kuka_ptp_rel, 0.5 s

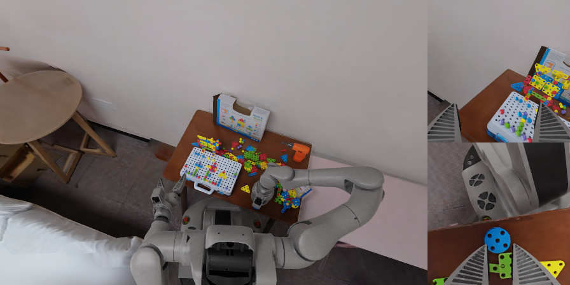R joints 42 -61 -142 -140 -11 -14 61, 312 -181 37, 0 0 -100, 43 90 0, 35. L joints 141 -18 -10 -168 -18 31 -11, 354 264 190, 93 0 -36, 12 -94 31, 119. Camera -106 44 1260, 54 2 -84, 5 -100 1

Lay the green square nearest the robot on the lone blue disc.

R: PTP_REL {A1 0.25, A2 4.05, A3 2.34, A4 8.38, A5 2.69, A6 8.46, A7 -1.43}
R: GRIP(53.9)
